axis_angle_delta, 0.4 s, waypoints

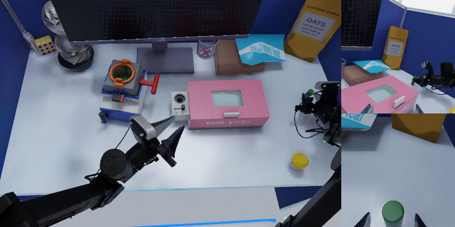R 480 -537 45, 90 -1 -43, -1 -100 -2, 42. L 297 -24 232, 62 -77 16, -78 -56 28, 41. Camera 7 20 851, 46 -5 -89, -6 -100 2

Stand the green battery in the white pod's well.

right position: 0.4 0.0 -0.1; rotation: -0.57 -0.65 -0.51 0.1
left position: 0.0 0.0 0.0; rotation: 0.32 0.87 0.37 0.1; gripper: 4.2
